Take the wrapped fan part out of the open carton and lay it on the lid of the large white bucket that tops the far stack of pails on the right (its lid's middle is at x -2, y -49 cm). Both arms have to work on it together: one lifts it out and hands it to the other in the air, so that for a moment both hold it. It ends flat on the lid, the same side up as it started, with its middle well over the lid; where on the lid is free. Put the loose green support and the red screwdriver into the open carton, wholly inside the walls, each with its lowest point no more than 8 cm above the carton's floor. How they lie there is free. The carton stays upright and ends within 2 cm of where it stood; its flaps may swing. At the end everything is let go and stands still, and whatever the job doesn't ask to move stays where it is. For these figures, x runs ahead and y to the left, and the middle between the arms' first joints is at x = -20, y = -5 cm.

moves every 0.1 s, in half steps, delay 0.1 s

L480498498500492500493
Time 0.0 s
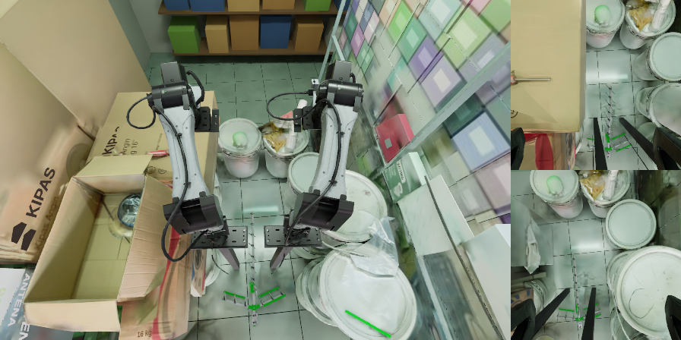C560 R547637369499589545600499503098 L457638368501588547600498502098

L460496497500484500493
L412492493498462500478
L374484490498446500481
L349480476502434500473
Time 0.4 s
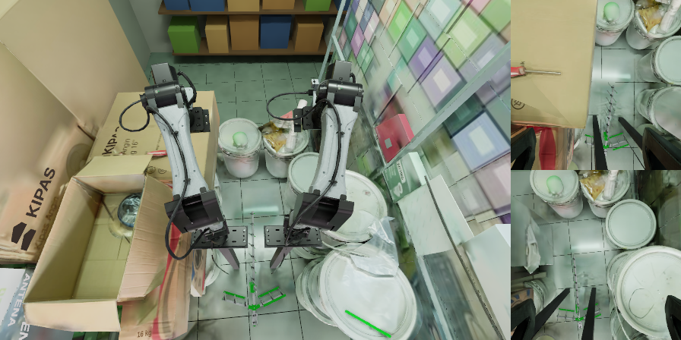C560 R547637369499589545600499503098 L449639367497590544599497514077

L343480461502430500481
L346486444502428500476
L351492436500428498484
L358502420500430496478
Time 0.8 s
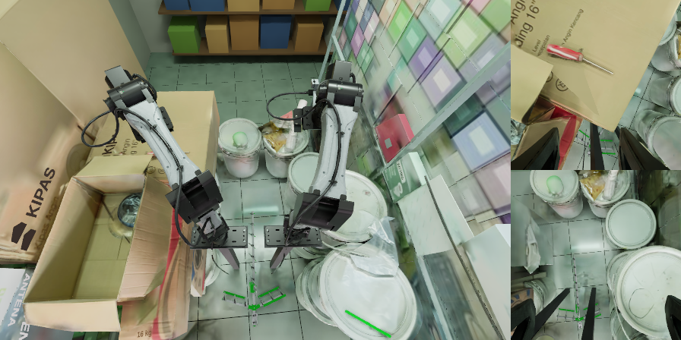C560 R547637369499589545600499503098 L420640358481591537584496555039

L363508411500430496485
L378516396500432494483
L387522389502432494490
L401532380503434492490
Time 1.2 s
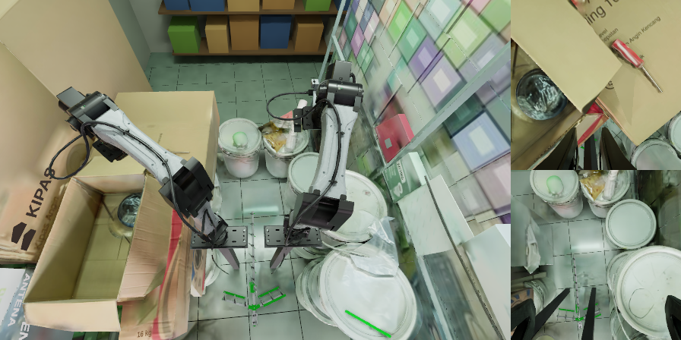C560 R547637369499589545600499503098 L401644343474593527560494580017

L418548373503436488494
L440568369503438482495
L452578368506440480500
L473576385508448481495
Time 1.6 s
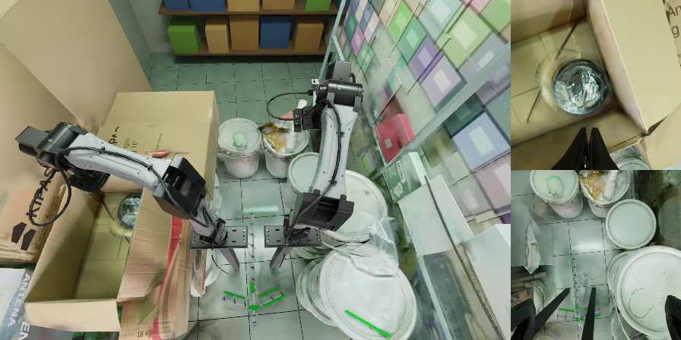C560 R547637369499589545600499503098 L386654317472595515522491597003

L486570403509454483500
L495550437509468489500
L495534459509478493500
L497516484508488497500
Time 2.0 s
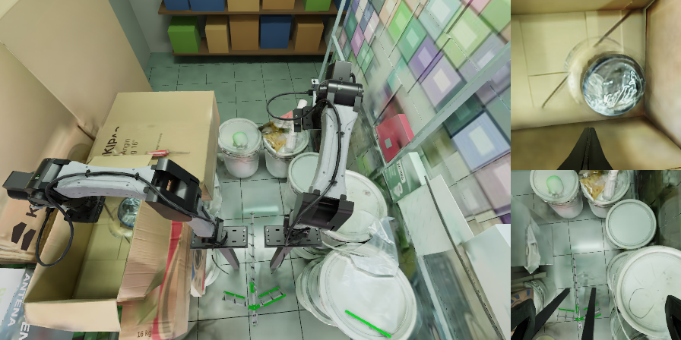C560 R547637369499589545600499503098 L385662304476597511502489599000

L496510496508494497500
L498506502506496498500
L496506502506496498500
L498504502
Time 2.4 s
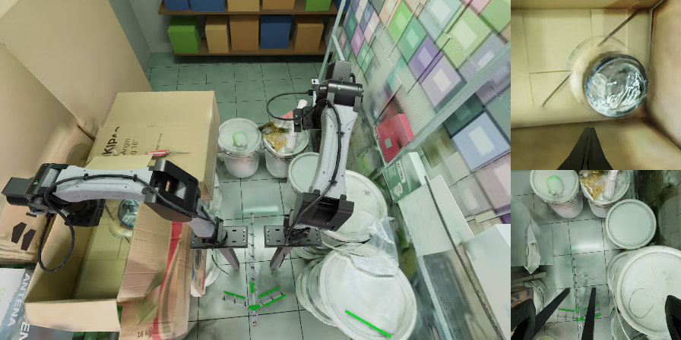C560 R547637369499589545600499503098 L385664303477597512499488599000

L498504500
L498504500
L498504500
hold
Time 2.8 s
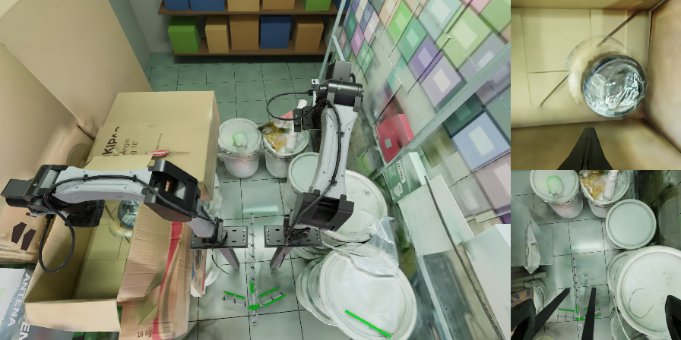C560 R547637369499589545600499503098 L384664303477596513498486599000

hold
hold
hold
L500514494502502498500
L503530490506502494500
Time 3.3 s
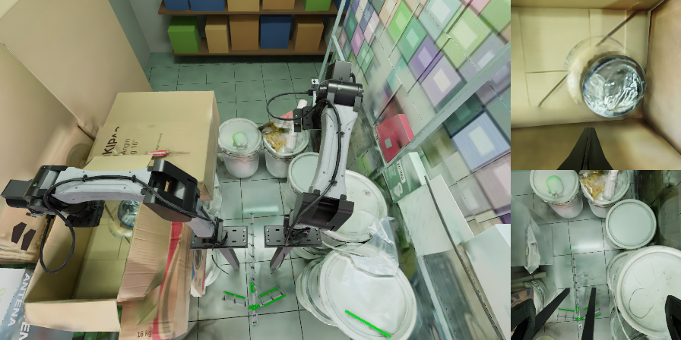C560 R547637369499589545600499503098 L384665303477596514497485599000

L508568479519504485500
L510598471528508480500
L515622467536512475500
L517628469540516475500
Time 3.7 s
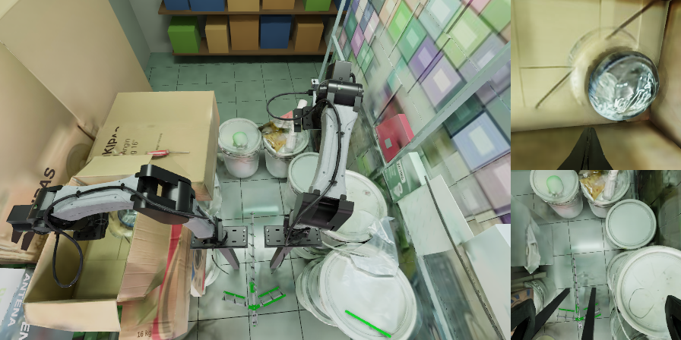C560 R547637369499589545600499503098 L385677297485596523492476597000

L512622481537518483500
L509614491531518490500
L506598504520516498500
L503586510512512501500
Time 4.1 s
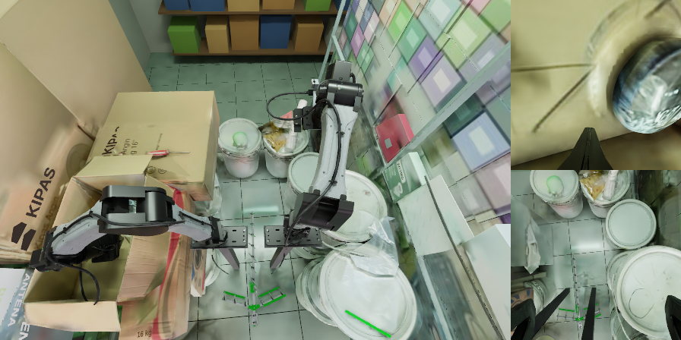C560 R547637369499589545600499503098 L387702291499592540491460591000

L503562512508510503500
L503544508506508500500
L502530506504506500500
L500528504
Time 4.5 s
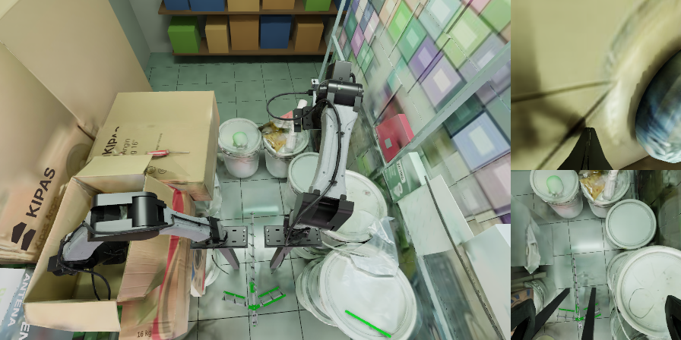C560 R547637369499589545600499503098 L388711292499591542493458590000

L502522504
L504520504
L506520504
L506520504498506500500
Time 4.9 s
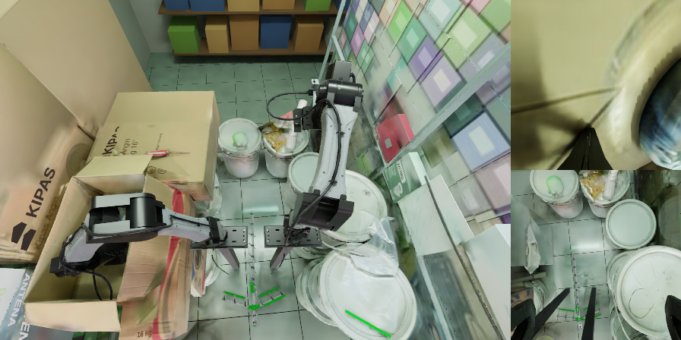C560 R547637369499589545600499503098 L387712292498590544493456590000

L506520504498506498500
L508520505498506498500
L506520502496506498500
L506520502496508498500
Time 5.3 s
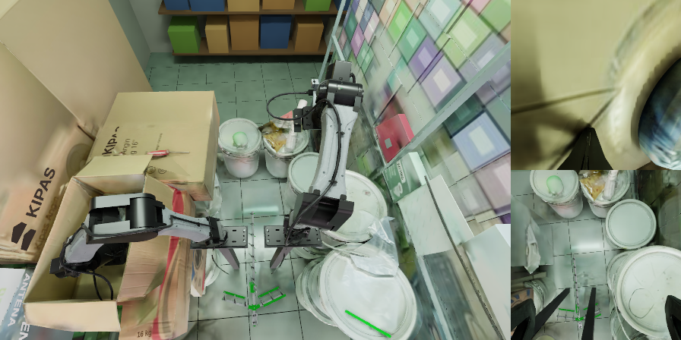C560 R547638369499589545600499503098 L387712292497590545492455589000

L506520502496508498500
L506520502496506498500
L506520502496506498500
L506520502496506498500
L506520502496506498500
L506520502496506498500
L506520502496506498500
L506496500496506498500
L506472500496506498500
L505472512496506500500
L496474524496506504500
L487476535493506507500
L492474548495506508500
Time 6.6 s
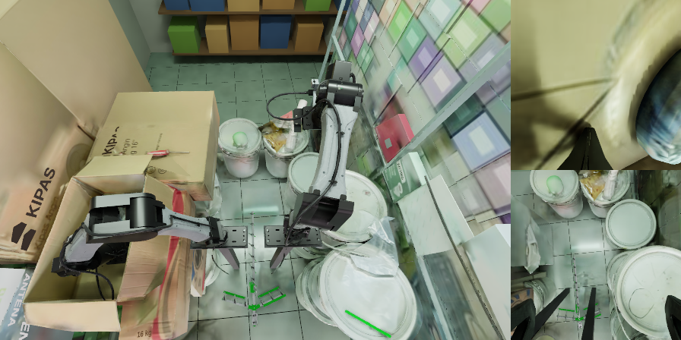C560 R547638369499589545600499503098 L389712294501589545491455589000

L494476550505504508500
L494478550515502507500
L492482552527502508500
L492484556533502509500
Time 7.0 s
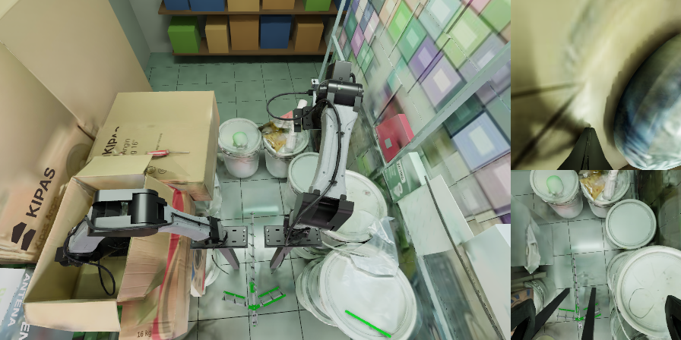C560 R547638369499589545600499503098 L389711300500588548493452587000

L494486550530504506500
L496490546528504504500
L499494542526504504500
L499496540524506504500
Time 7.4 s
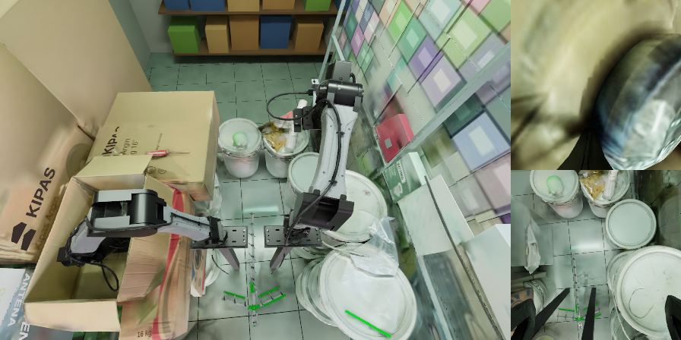C560 R547638369499589545600499503098 L387710305497581559493441581000

L501496536520506502500
L501496538522506502500
L501496540524506504500
L500494544524506504500
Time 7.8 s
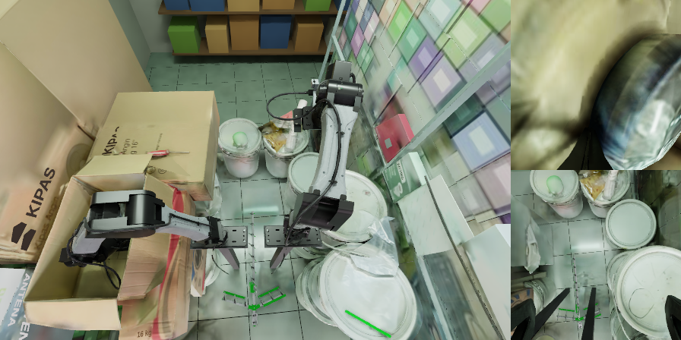C560 R547638369499589545600499503098 L387711307497577563492437577000

L501492540522506504500
L501492534518506503500
L501492532514506503500
L502492528512506503500
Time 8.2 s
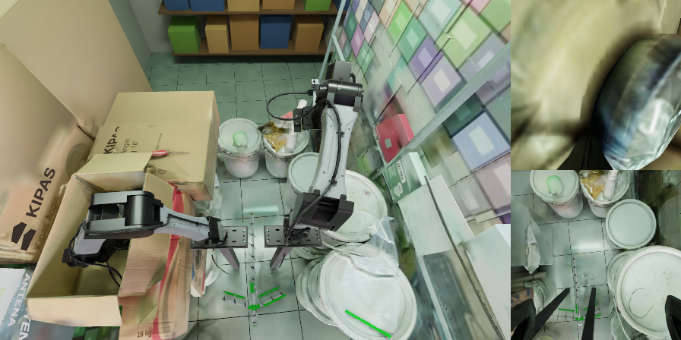C560 R547638369499589545600499503098 L387711309496574567492433574000

L502492528512508503500
L502492528512508503500
L502490526510506503500
L502492524508506503500
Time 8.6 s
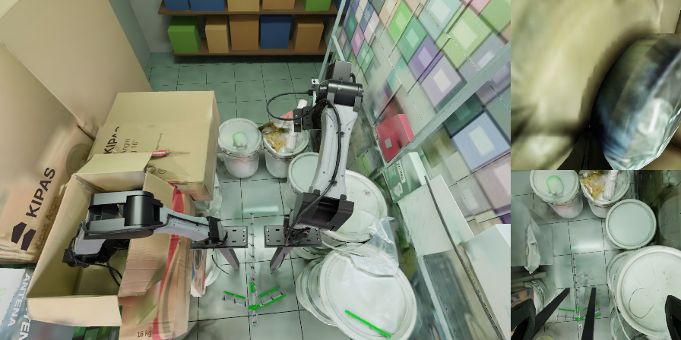C560 R547638369499589545600499503098 L387711310496573568493432573000

L502492522508504501500
L500492520508504501500
L501492518508504501500
L499492516508504503500
L499492516506504502500
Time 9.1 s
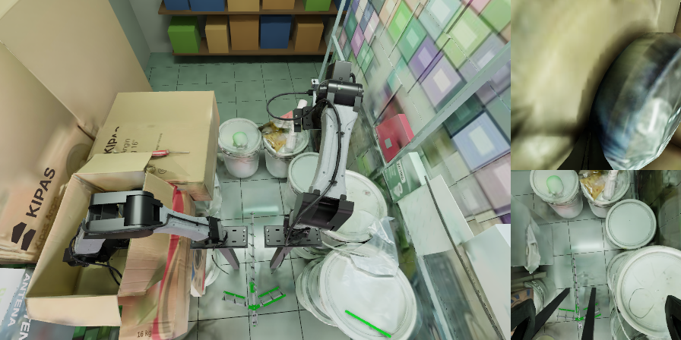C560 R547638369499589545600499503098 L387711310496573568494431573000

L499492516506502502500
L499492516506502500500
L501492516506502500500
L499492516506502500500
L499492516506502500500
L499492516506502500500
L499492516506502500500
L499482516508502501500
L499470514512502501500
L499458514516502501514
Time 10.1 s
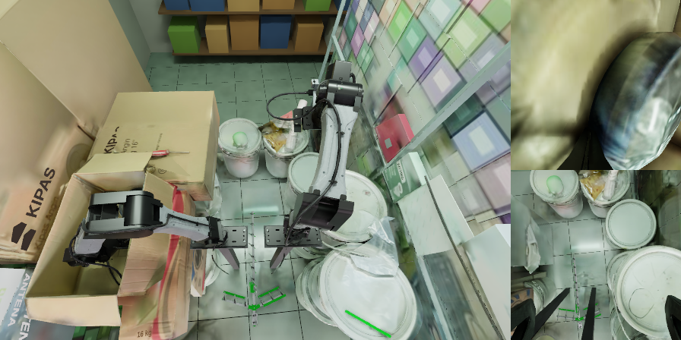C560 R547638369499589545600499503098 L387711310497573569494431572000

L493446513520502506507
L483432515529500510511
L476420522539500515507
L470416528549498516520
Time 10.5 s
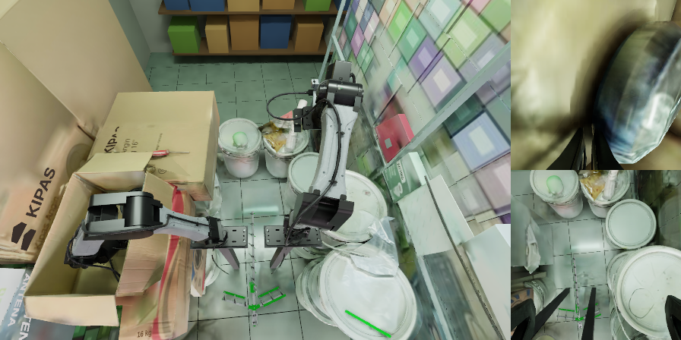C560 R547638369499589545600499503098 L391707310502569572492428569013

L467414535555496518515
L468414548557496519509
L469412556557496519500
L472420554545496516508
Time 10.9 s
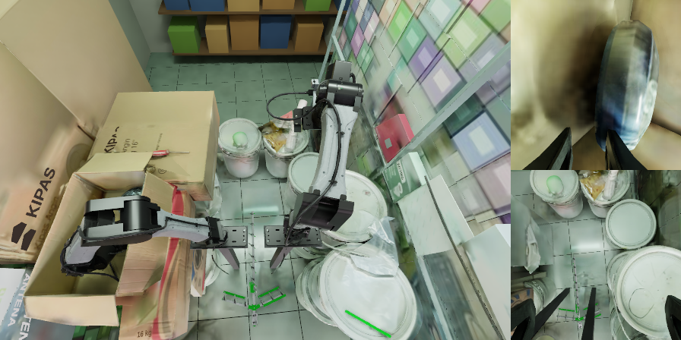C560 R547638369499589545600499503098 L390700311499557582493418557028

L476434548531498513507
L485446541517502507525
L489454535506504506522
L493460532498504506530
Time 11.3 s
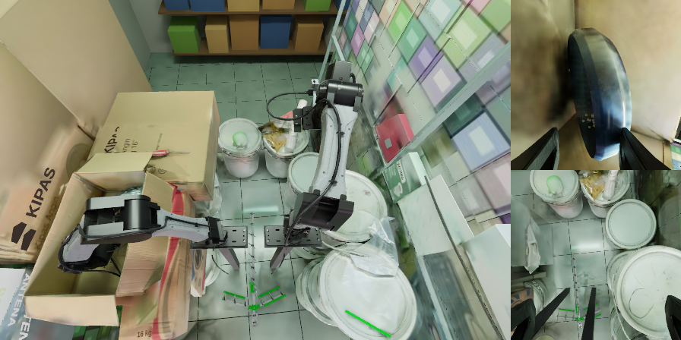C560 R547638369499589545600499503098 L387691318495539592495408539052

L493462515490502503520
L491472511462496503518
L488482519433496505509
L496500524424494496500
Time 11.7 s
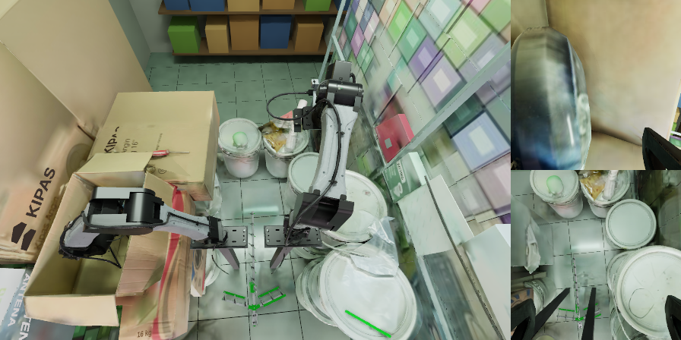C560 R547638369499589545600499503098 L386688326498543590500410543083

L501524514429488488500
L498554498439482485488
L497566490445480488488
L491552481454482494491
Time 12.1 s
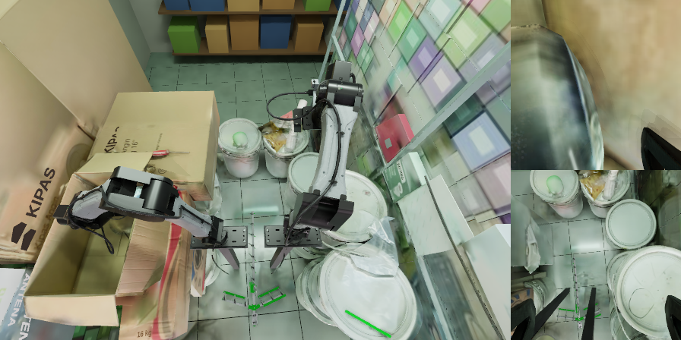C560 R547638369499589545600499503098 L387692336502566575501425566074

L488538477462482497500
L487522467470484500460
L491512465474486500460
L490502469482490503460
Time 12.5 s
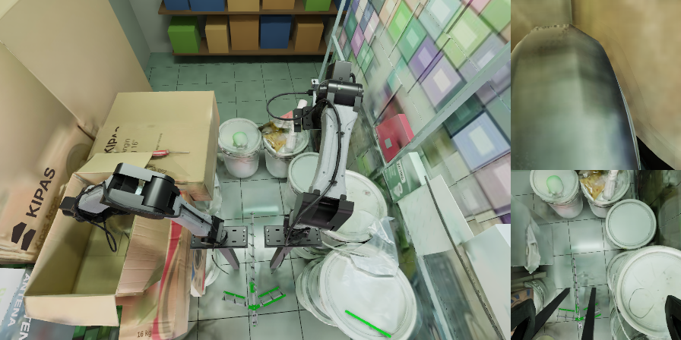C560 R547638369499589545600499503098 L387696336501573569497431573046

L490496471484492503460
L490494471486492505460
L488492469486492505461
L488492469486492505490
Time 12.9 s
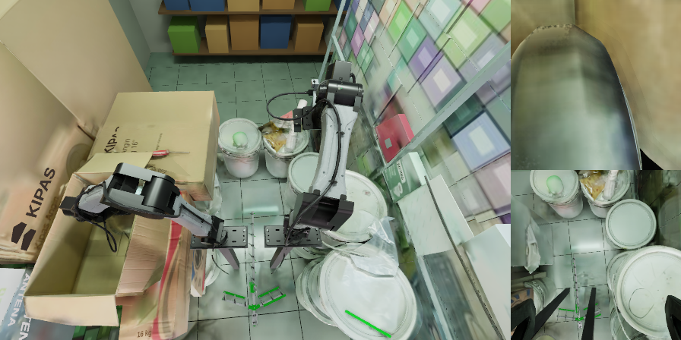C560 R547638369499589545600499503098 L387696335501573568496432573041

L486492469486492505490
L486492469485492507490
L486492471485492507490
L484492471485492507490
L486492469485492507490
L486492471485492507490
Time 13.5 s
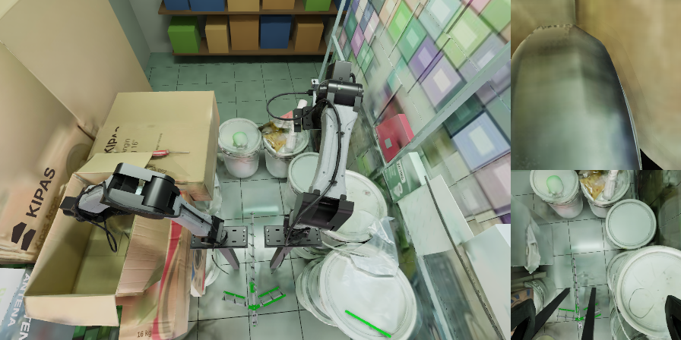C560 R547638369499589545600499503098 L387696335502573568496432573041

L486492475485492507490
L488494479490494505490
L489496485494496504490
L491496489
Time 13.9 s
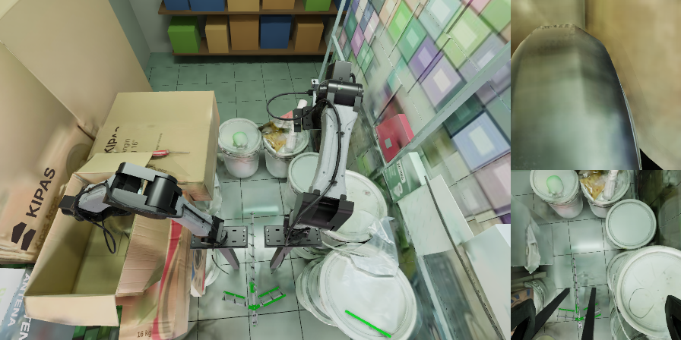C560 R547638369499589545600499503098 L387696333500577564496436577041

L491496493
L492496495
L492496497
L494496500
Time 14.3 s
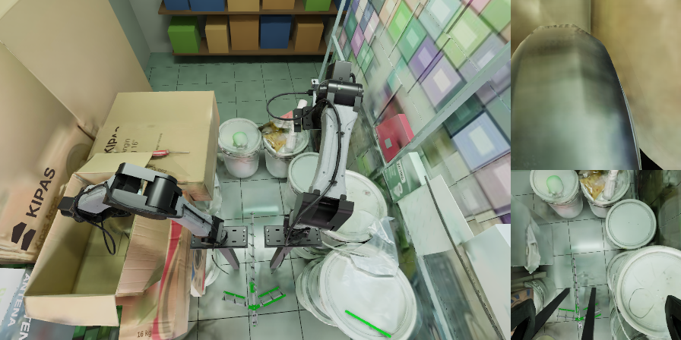C560 R547638369499589545600499503098 L387696332499578563495437577040

L494496502
L498496502
L498498504
L500498504
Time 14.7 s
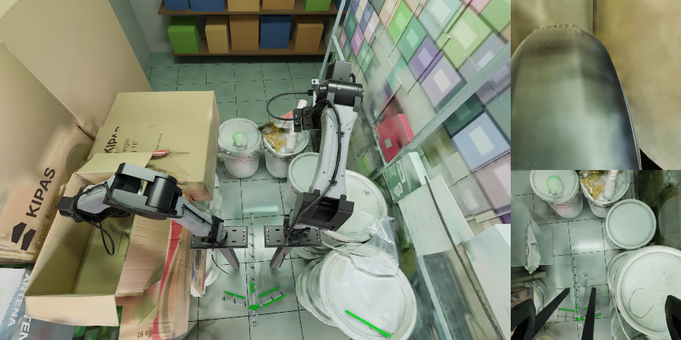C560 R547638369499589545600499503098 L386696332498578562495438578040

L500498504
L500498504
L500498504
L502498504
L502500504
L502500504
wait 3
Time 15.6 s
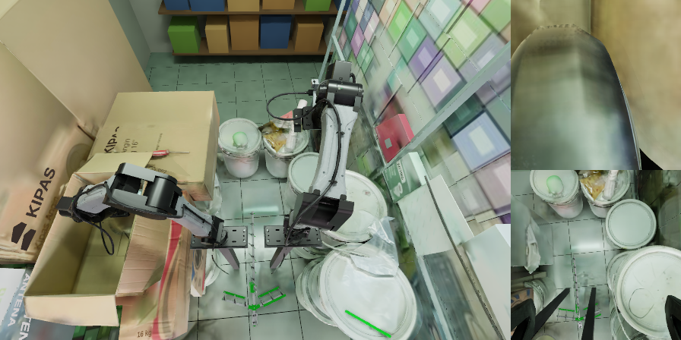C560 R547638369499589545600499503098 L386695332498578563495437578040

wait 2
R498502504502502502500 L500492494500496500490
R498502506502502504500 L499482486502494500490
R493506513503506510500 L497454468506486500490
R488506521507508517500 L494426451510478503490
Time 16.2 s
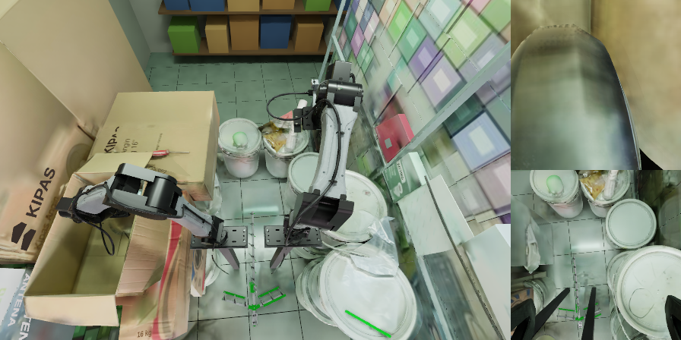C560 R547638369499589545600499503098 L387695331499577564493437577040

R480512530508512527500 L489384439515470509490
R473514534509514535500 L489356435517464511490
R469516538511516541500 L496338450519460514490
R469518540510518545500 L501332466519456514490
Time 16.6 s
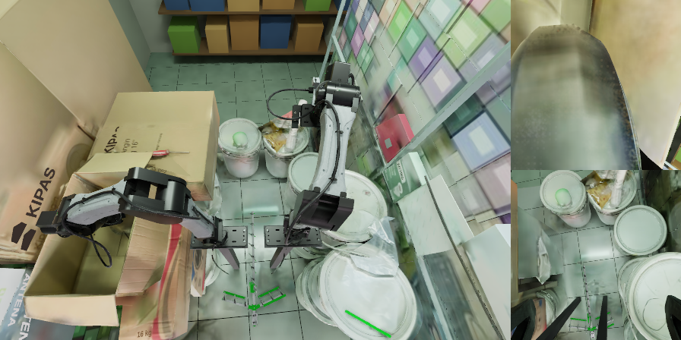C560 R545639374493586550600509498098 L386678320486573567482432571040

R467516537508520549500 L509336511521460510490
R465514535508520553500 L512344545522464506490
R465512533506520553494 L518386596526482500490
R465512531504518554494 L521422636528500496490
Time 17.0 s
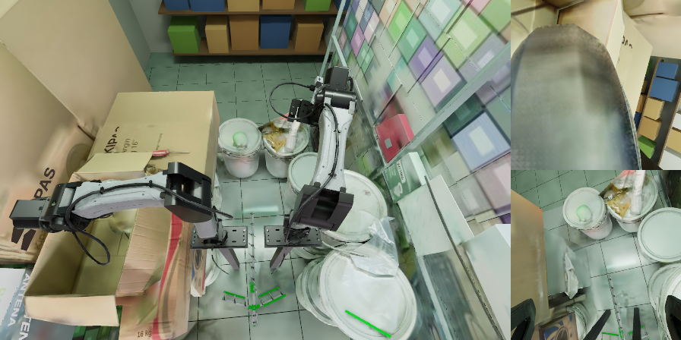C560 R541643381481580557595530490097 L386651321465564568478424561040

R466510529504516554500 L536462657529514486490
R466510527504514554500 L550490658526520480490
R466510523500512556500 L566508654524526478490
R464508519499512558500 L579520647520530476490
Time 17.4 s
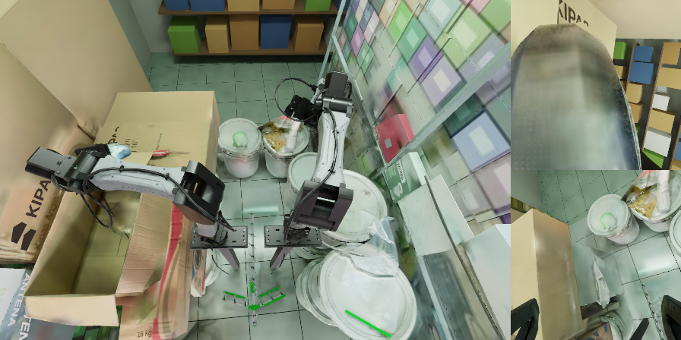C560 R537645387466570563583554484093 L392641351474551582489414550040

R465508517497510558500 L593526638518532475490
R465510513495508558500 L604530633516534477490
R467504509495506558494 L617536624514536475490
R467504505493504558494 L623536616510538475490
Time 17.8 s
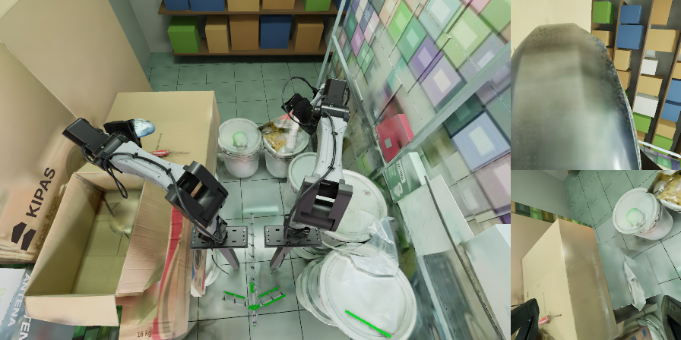C560 R533647391454559566566573481090 L407642375496542591496409542040

R466504501491502557500 L635538599508538475490
R466502497491500557500 L644542586506540474490
R469502491489498557500 L650550578502540474490
R469502487487494557500 L653548574500540474490
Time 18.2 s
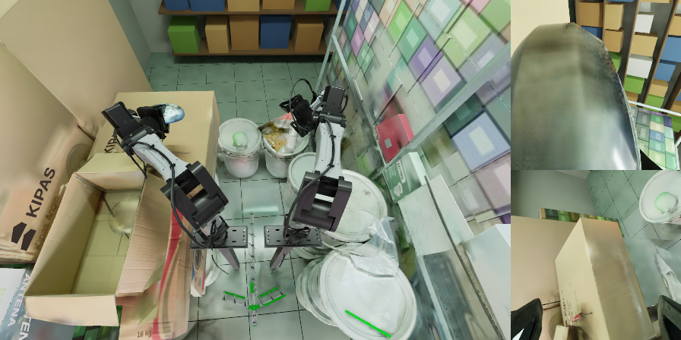C560 R529649393443548566548585479088 L427643390519535592499406535040

R469500483486492555500 L656548559498540476490
R470498480486490555500 L657558543494542473490
R472500476484490551494 L659566521490542475490
R474502474482488549494 L664566507490542475490
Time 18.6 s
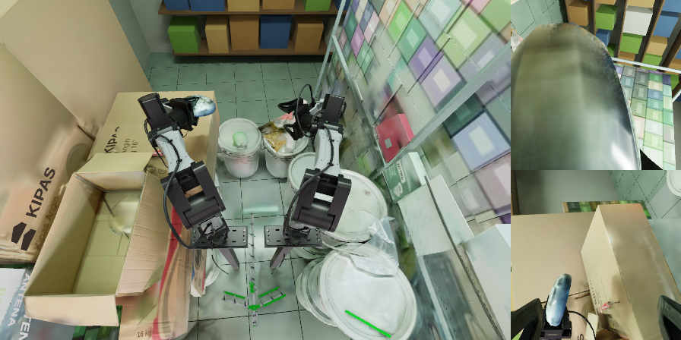C560 R525651391430534563524594475085 L457646401547526584501404529040

R478498474485488543500 L667562497490542477490
R480496474487488537500 L667560495488544479490
R484498477487488531500 L647558494485538481490
R488498479488490527500 L627558494485532483490
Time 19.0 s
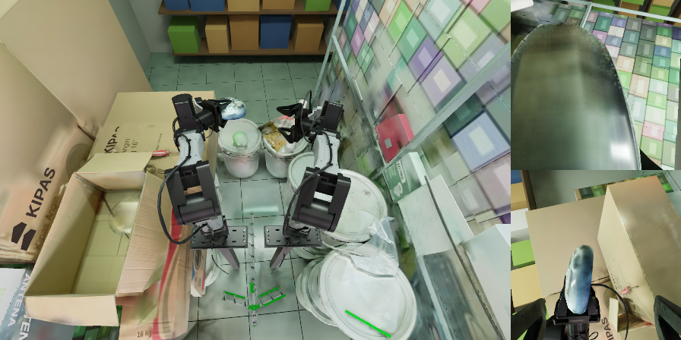C560 R522651389423526559510595471082 L482649401567520571501403526040

R491496483492492521500 L589554495485520487490
R495496488493494515500 L560550497483512491490
R497496490495496512500 L530544498484504495490
R499496492497496508500 L514540499486500497490
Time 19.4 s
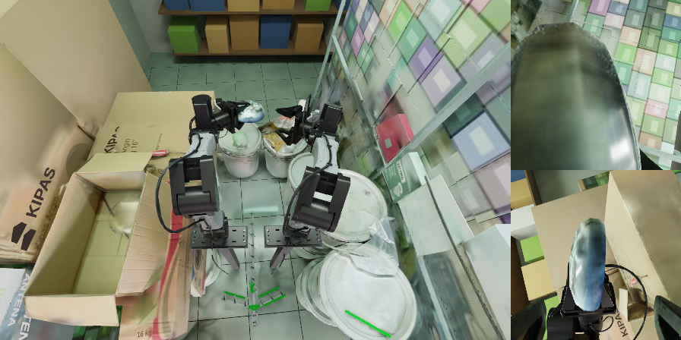C560 R521651388420521556503595468082 L497651400577517561500404527040

R500496494498496506500 L508538501488500497490
R500496494 L508538501490500499490
R500496496 L508538501490500499490
L506536500490498499490
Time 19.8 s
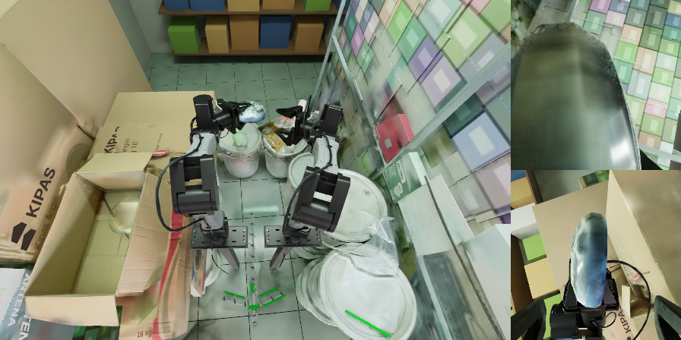C560 R521651387419520555501594467082 L497652400578517560499404528040

L504530500492498499490
L502518500494498500490
L500508504
L498504504
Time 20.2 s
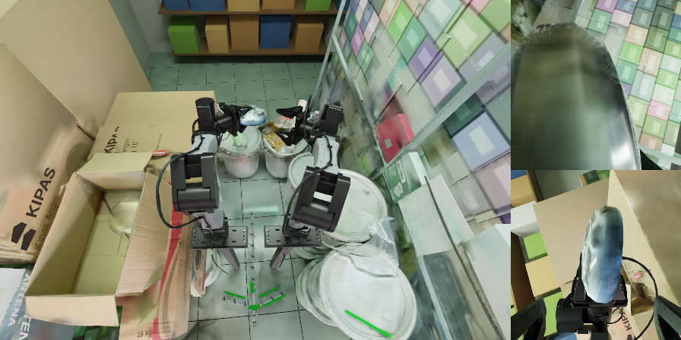C560 R521651386418519554500594466082 L498656399579518559498405532040

L498504504
hold
hold
hold
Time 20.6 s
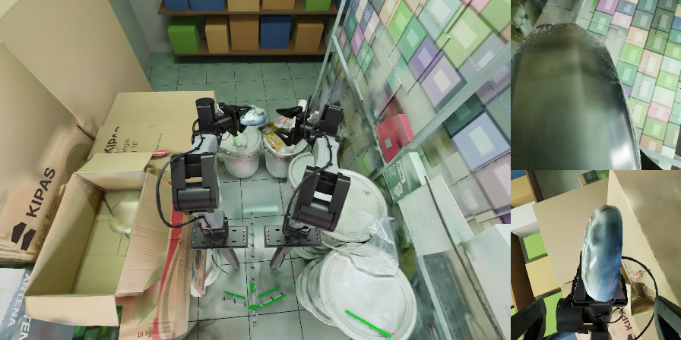C560 R521651386418519554500594466082 L498656400578519560498405532040

hold
R487506515498502502500
R474512528496504506500
R450530546483506511500
R430554553469508518500
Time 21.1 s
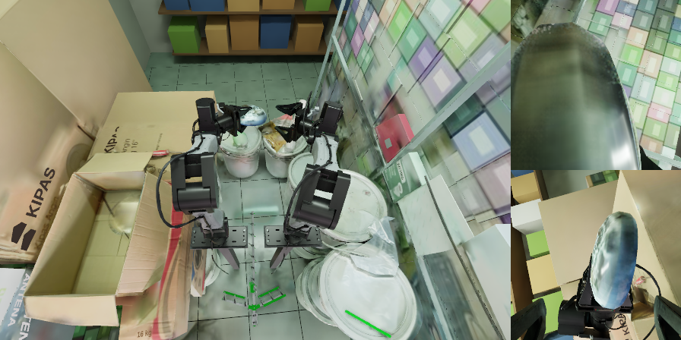C560 R520649390418516555501596473082 L498656400578519560498405532040

R423562554465510517492
R426558552467512513492
R443544542475512508494
R459532533482512505500
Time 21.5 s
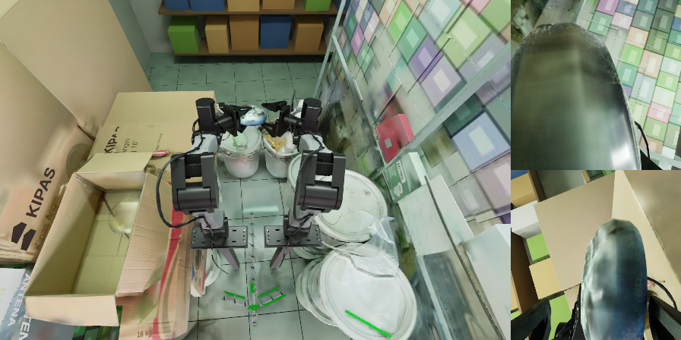C560 R505657399416517552495593463074 L498656400578519560498405532040

R480516522490510501500
R489504515494508500500
R493498511498506500500
R493496509
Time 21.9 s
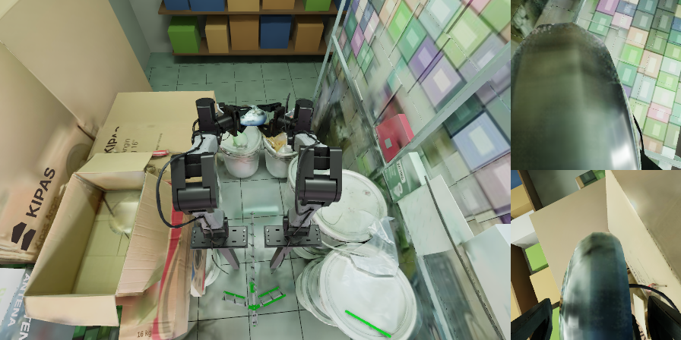C560 R504659401418519554493591459073 L498656400578519560498405532040

R491496507
R491496507
R494494506
R498494506
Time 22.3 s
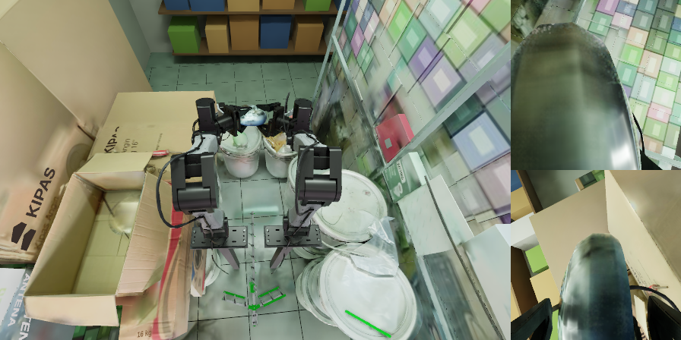C560 R503659402419519555493590458073 L498656400578519560498405532040

R500496504
hold
hold
R500500498500500500460
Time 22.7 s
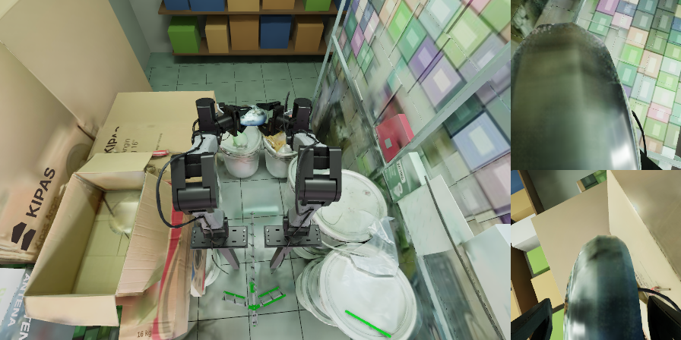C560 R503659402419519556493591458073 L498656400578519560498405532040

R500500498502500500460
R500500498502500500460
R498504496500498500462
R500504496498498500464
